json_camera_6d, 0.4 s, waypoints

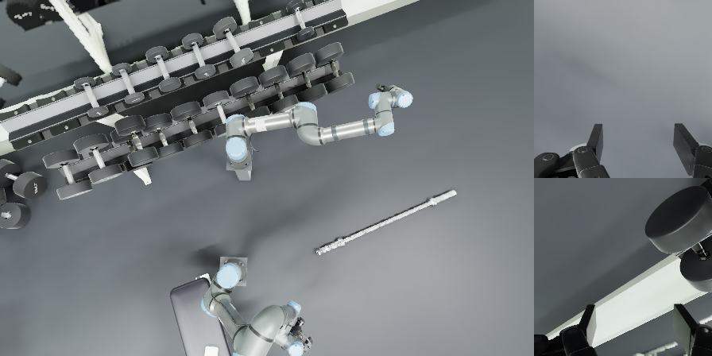R 688 -526 1673, 3 -46 89, -94 -31 -13, 66. L 176 889 1736, 10 7 99, -60 80 0, 62. Camera 2266, 0 -21 -98
{"right": {"position": [0.688, -0.526, 1.673], "rotation": [-0.339, 0.833, 0.437, -0.940, -0.314, -0.130], "gripper": 0.066}, "left": {"position": [0.176, 0.889, 1.736], "rotation": [0.791, 0.599, -0.125, -0.603, 0.798, 0.004], "gripper": 0.062}}

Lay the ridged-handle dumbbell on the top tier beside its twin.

{"right": {"position": [0.712, -0.437, 1.818], "rotation": [-0.528, 0.743, 0.412, -0.846, -0.418, -0.329], "gripper": 0.066}, "left": {"position": [0.176, 0.888, 1.736], "rotation": [0.791, 0.599, -0.125, -0.603, 0.798, 0.004], "gripper": 0.062}}
